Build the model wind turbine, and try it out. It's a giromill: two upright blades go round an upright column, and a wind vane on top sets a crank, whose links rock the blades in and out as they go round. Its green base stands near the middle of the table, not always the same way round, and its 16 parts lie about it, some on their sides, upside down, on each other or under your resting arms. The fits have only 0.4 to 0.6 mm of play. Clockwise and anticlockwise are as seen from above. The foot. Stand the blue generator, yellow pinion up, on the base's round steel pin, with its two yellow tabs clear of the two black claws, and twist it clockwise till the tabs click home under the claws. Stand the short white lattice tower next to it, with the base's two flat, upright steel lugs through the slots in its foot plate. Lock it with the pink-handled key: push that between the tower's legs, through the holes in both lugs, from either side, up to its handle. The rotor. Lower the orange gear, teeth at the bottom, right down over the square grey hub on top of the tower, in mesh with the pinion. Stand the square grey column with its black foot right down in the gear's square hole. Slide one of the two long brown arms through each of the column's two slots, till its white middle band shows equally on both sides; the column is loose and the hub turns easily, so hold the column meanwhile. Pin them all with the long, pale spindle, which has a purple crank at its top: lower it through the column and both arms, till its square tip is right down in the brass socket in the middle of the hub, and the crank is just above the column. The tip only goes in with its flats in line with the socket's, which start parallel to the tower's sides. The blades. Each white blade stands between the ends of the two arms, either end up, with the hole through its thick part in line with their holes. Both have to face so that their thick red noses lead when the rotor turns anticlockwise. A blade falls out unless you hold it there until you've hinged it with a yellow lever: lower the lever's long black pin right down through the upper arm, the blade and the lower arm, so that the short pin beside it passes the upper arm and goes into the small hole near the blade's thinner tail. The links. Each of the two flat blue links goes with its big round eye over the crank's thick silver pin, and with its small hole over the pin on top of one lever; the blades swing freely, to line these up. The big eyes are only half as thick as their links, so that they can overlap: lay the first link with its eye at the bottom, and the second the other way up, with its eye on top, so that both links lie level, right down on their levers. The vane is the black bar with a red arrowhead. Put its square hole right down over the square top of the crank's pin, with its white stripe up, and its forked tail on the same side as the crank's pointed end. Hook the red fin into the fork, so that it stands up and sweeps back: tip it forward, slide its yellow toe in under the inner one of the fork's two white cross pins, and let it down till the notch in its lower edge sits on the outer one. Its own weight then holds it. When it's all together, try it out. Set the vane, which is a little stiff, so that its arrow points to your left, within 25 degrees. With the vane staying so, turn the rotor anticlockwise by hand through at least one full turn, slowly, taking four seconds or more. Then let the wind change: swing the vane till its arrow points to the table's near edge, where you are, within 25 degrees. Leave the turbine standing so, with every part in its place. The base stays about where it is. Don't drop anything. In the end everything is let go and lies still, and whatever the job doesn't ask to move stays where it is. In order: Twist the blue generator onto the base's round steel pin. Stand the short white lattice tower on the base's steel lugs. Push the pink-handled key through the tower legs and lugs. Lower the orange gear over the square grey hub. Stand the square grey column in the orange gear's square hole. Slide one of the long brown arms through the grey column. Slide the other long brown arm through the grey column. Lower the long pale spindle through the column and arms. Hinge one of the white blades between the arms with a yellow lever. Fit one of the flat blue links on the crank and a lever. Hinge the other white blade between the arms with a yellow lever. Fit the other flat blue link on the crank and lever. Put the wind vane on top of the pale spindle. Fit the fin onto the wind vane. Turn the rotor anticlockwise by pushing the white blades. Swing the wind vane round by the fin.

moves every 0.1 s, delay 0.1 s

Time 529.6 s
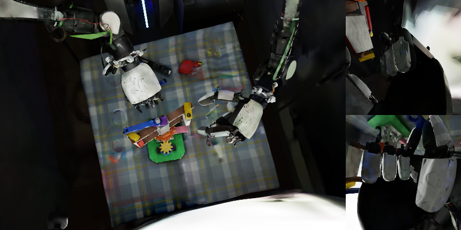C578 R486763327547586520460500591009 L524744301401484506494498400057

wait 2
R504488496497492501495
R508476493494485501495
R510468491493482499495
R507466492493482499495
R505466493492483498495
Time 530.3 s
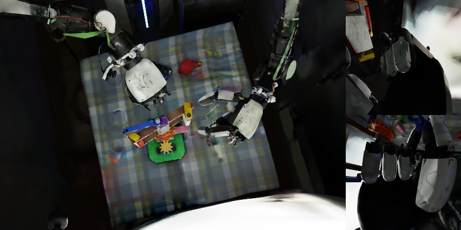C578 R489753325539589522439507579009 L524744301401484506494498400057

R504465494492484497495
R502465495491483497495
R501465496490484496495
R499465499490484496495
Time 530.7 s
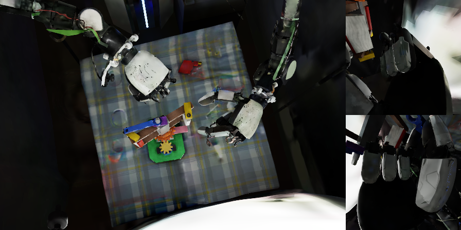C578 R490740323537591520422518560009 L524744301401484506494498400057

R498465501490484495495
R498465504491485493495
R495467505489485494495
R494468506488486493495
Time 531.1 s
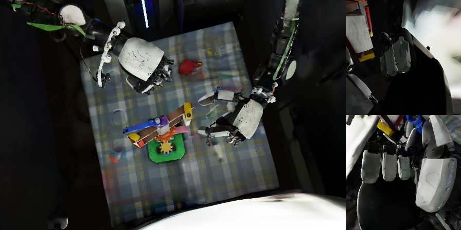C578 R490727325539591515413531538009 L524744301401484506494498400057

R494468508489486491495
R496472510491487489495 L510494510506500502472
R497475513495488488495 L520488519512500503472
R497483510497492492495 L522489517510500500482
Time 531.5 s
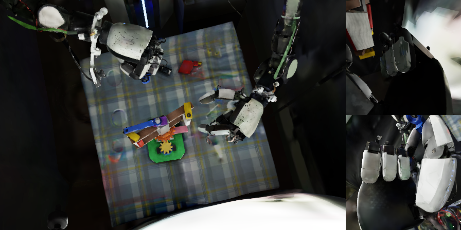C578 R489716328547588509412545514009 L526741305402479506493506400040

R497485506494492493495 L522489519510499501493
R499484505492490492495 L520488525512499505500
R500488505494492494495 L515492522509499503500
R501490500492492494495 L513490523509499505500
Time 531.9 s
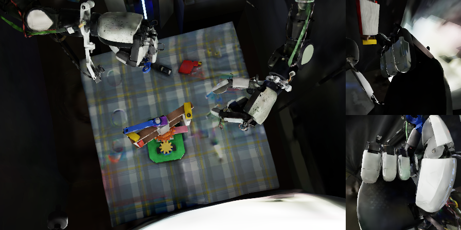C578 R489710331554584507416554499009 L533738312403475501494520402034

R504488499489490492495 L511485529512500509500
R504492500494493495495 L508491521508500505500
R507495499494493495495 L506489519507500506500
R511493497488491493495 L504484524510499511500
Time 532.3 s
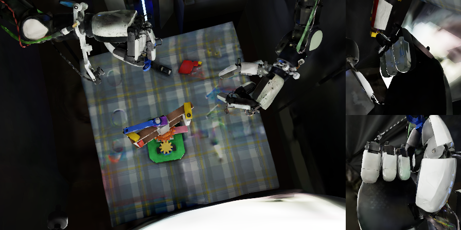C578 R490706330560580501421559483009 L536733320407464496492532406034

R515494496487490491495 L500482528511500512500
R518495495487490490495 L500480525510499513500
R521497496487490490495 L497478520510498513500
R522498497487490490495 L495479518511498513500
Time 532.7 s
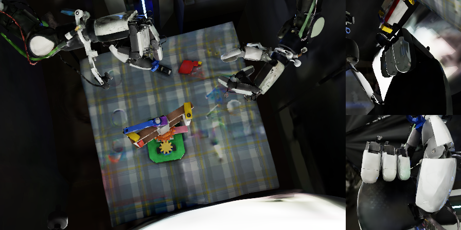C578 R495703328569572493431562464009 L536727329414451490486543411034

R523499499487491489495 L491479516510497514500
R524499499487492488495 L489479513510497513500
R525500502488493488495 L485478511512497513500
R524500503489493488495 L483479509512497512500
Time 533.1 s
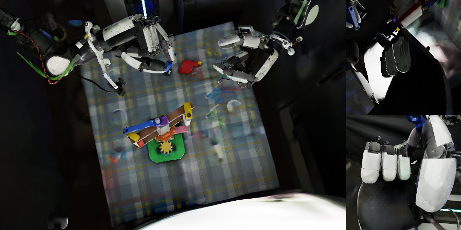C578 R502701326580558485445562445009 L532719335425437478480553418034

R517501504494495492495 L488487505507498508500
R516501504494496491495 L495495502502500503500
R518500505491496488495
R513502503494496492495
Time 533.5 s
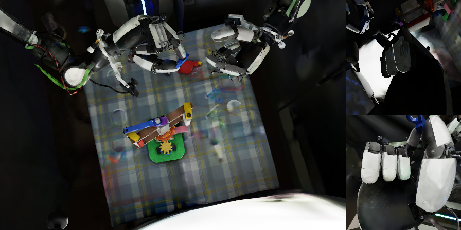C578 R509700326589541482458561432009 L529715337432433471476558422034

R514503507496496492495
R513500506494497490495
R512501505495498491495
R510502505497498495495
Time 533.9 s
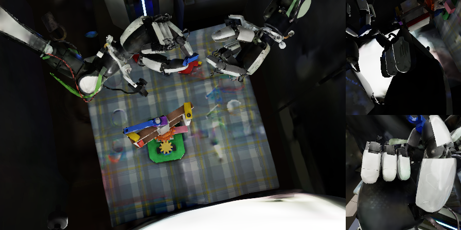C578 R513700328593530482466559427009 L529715337432433471476558422034

R508501506497498495495
R507500505496499493495
R507501506497498492495
R508502506497498492495
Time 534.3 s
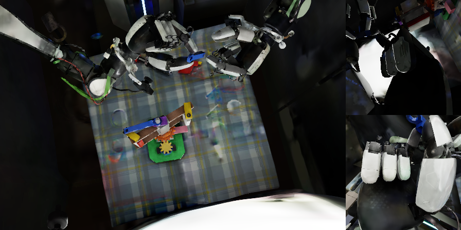C578 R515700329596521481472557423009 L529715337432433471476558422034

R507502505497499494495
R505502503499499497495
R503501502
hold
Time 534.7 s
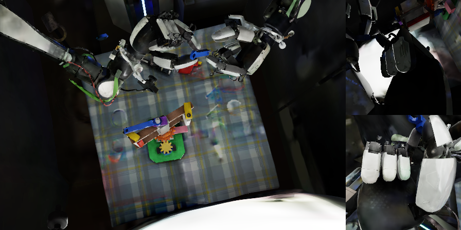C578 R517700331597514482477557421009 L529715337432433471476558422034

hold
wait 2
L495494496500504502500
L490488493500508504500
L489487492498509503500
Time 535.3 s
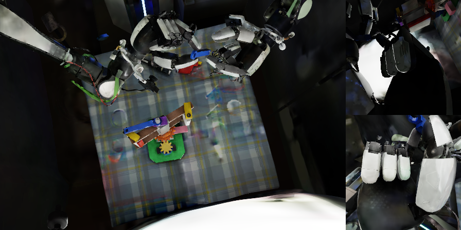C578 R517700331597514482477557421009 L528711335433431474470557424034

L487490493499508502500
L488491495499505500500
L488491497
L493495499
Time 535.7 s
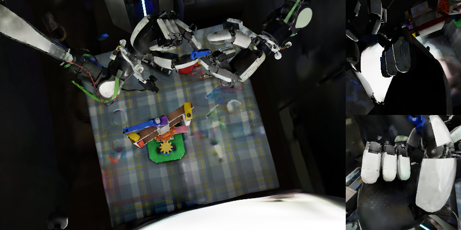C578 R517700331597514482477557421009 L524708333432429479464556425034

L497499500
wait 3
L499501500
L498502498
L499501498500500500483
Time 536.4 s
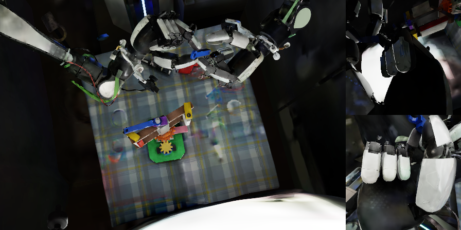C578 R517700331597514482477557421009 L523707332432430479464556425034

L499501499500500500483
L499501500500500500489
hold
hold
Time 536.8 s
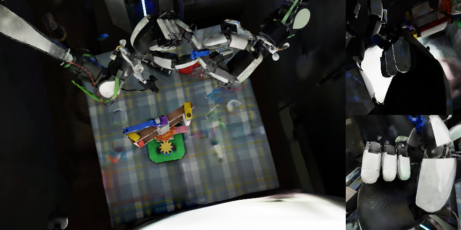C578 R517700331597514482477557421009 L523707332432430480464556425018

hold
hold
L499500500500500500493
L500500500500500500493
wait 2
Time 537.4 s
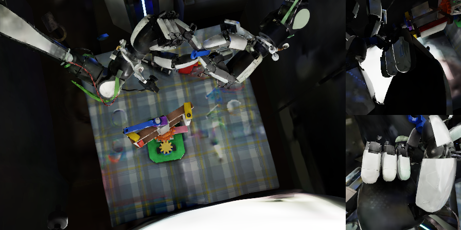C578 R517700331597514482478557421009 L522708332432430479464556426012

hold
hold
hold
L500500500500500500491
L500500500500500500491
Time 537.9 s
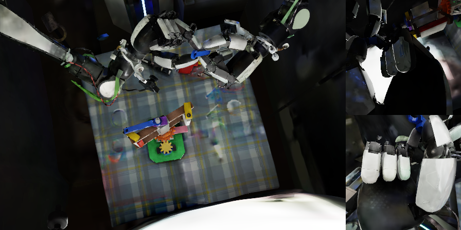C578 R517700331597514482478557421009 L522708332432430479465557426010

L500500500500500500494
L500500500500500500494
L500499500500500500494
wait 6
R500500500500500500523
R500500500500500500523
R500500500500500500516
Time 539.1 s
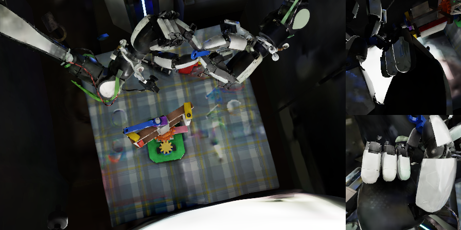C578 R517700331597514482478557421015 L522708332432430479465556425010

R500500500500500500510
R500500500500500500508
R500500500500500500506
R500500500500500501505
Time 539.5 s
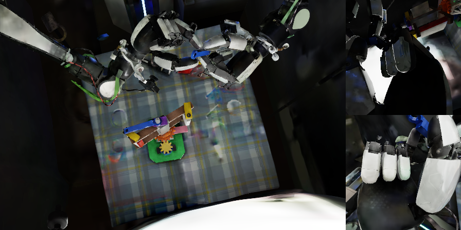C578 R517700331597514482478557421020 L522708332432430479465556425010

R500500500500500500505
hold
R487498503
R474496505
R467501507499500503510
R467507507498500506510
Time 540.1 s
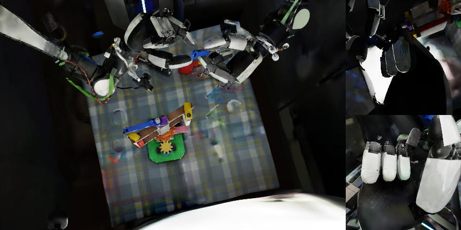C578 R511700333597514483478557421023 L522708332432430479465556425010

R474520508497499511508 L499501495496498496494
R480529509497499514506 L499502489491496492494
R486528507497500513505 L499502488491496492494
R487529508497499513505 L499502487492496492494
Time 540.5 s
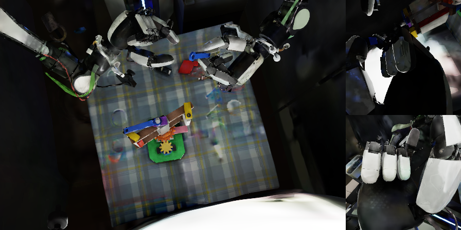C578 R503709337595528484471550418026 L522708329427434484472552419010

R487531509497499514505 L498503485492496490494
R488529508497499513500 L499502486493496491494
R488529508497499513500 L499503487493496490494
R487531508497499514500 L498504486493496489494
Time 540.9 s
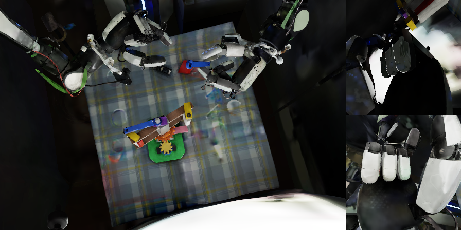C578 R499720340589543484465541416027 L522709324419443486483546413010

R488528508497499513500 L497503487495496490494
R487528508497499513500 L495504488496496489494
R487531509496499514500 L494506487496495487494
R488528508497499513500 L494505489496496489494
